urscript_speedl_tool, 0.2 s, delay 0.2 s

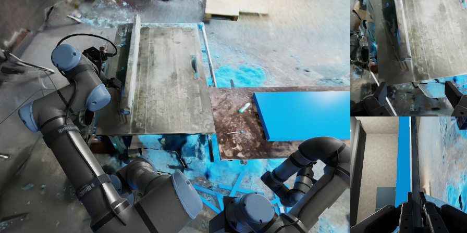R 814 1066 466, 54 0 84, 0 100 -1, 13. L -276 644 585, 7 89 46, 100 -2 -10, 88. Camera 1732, 2 83 56, 100 -2 0

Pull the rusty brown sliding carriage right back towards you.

speedl(in_tool([0.026, 0.000, -0.037, 0.00, 0.00, 0.00]), a=5) # right
rq_move(255) # right
speedl(in_tool([0.000, 0.000, 0.000, 0.00, 0.00, 0.00]), a=5) # left
rq_move(0) # left
